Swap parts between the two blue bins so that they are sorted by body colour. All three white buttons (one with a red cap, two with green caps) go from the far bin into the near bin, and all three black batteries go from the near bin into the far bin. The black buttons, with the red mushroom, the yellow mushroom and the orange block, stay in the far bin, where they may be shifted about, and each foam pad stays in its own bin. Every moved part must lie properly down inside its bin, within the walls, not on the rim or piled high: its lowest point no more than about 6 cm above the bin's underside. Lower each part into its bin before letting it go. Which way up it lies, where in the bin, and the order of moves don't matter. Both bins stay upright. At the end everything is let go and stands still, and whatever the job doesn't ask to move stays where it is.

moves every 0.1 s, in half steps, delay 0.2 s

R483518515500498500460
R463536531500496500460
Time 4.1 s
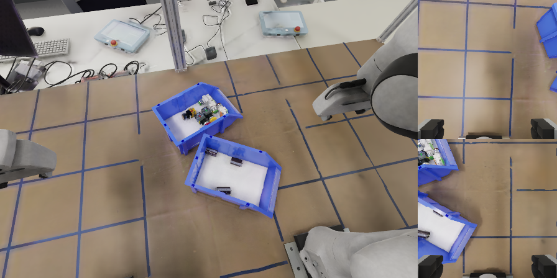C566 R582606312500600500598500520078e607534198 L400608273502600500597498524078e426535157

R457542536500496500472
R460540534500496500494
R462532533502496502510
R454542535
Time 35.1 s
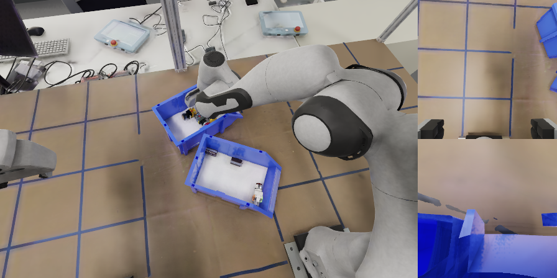C566 R495688383488598517583500556073e563577297 L400608273502600500597498524078e426535157

R497512503
R497510503
R499506504500500500460
R500502502500500500460
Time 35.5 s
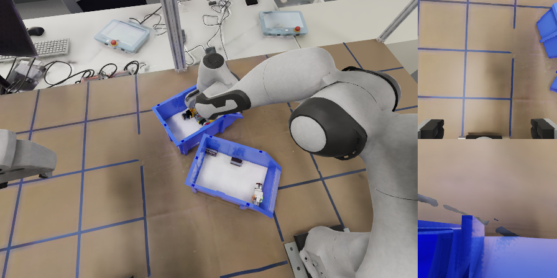C566 R495690384488598517583500556073e562579298 L400608273502600500597498524078e426535157

R500498500500500500460
R500498500500500500460
R500498500500500500460
hold
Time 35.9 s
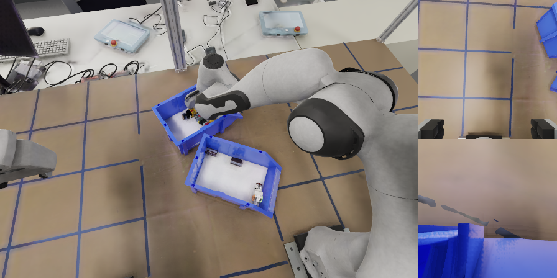C566 R495691384488598517583500556062e562578297 L400608273502600500597498524078e426535157

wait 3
R503464497
R503428495
R506394489
R510394484
R513410466498504500490
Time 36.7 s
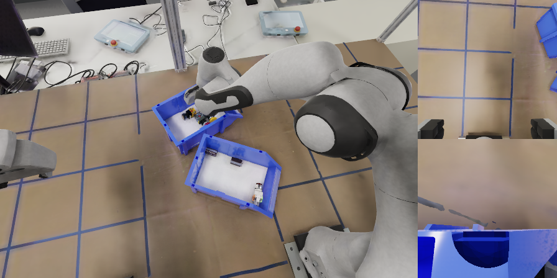C566 R495677383489598518583500556062e564571294 L400608273502600500597498524078e426535157

R517418450496508499490
R515446432494514499490
R513472429494516501490
R513492431494516501490
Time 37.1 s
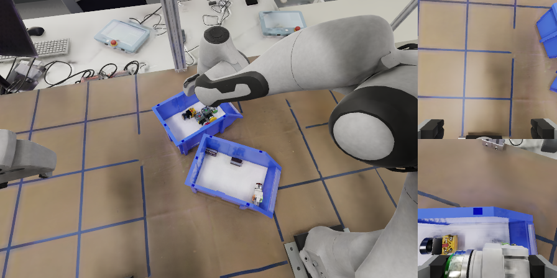C566 R498659375490598516586500551062e568557286 L400608273502600500597498524078e426535157

R515494432496516499490
R515492430494518499490
R512498427494518499490
R513502429496516501490
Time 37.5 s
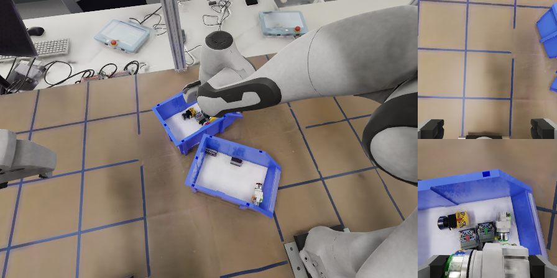C566 R500657360493599512592502539062e570548278 L400608273502600500597498524078e426535157

R515500432496516499490
R514500427494518499490
R511500429494518499490
R511502429494518501490
